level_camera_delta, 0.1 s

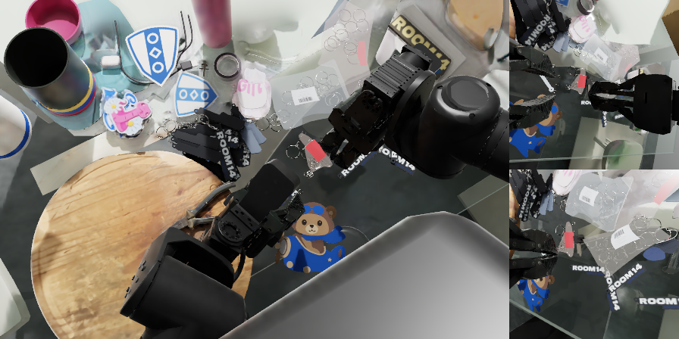R 132 907 189, -17 97 -18, 69 -1 -72, 0. L 50 886 130, 42 79 45, 74 -1 -68, 32. Camera 972, 0 98 18, 100 0 0

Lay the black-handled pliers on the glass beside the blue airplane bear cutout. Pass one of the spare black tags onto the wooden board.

R501500501500500500500 L498501499500500500503
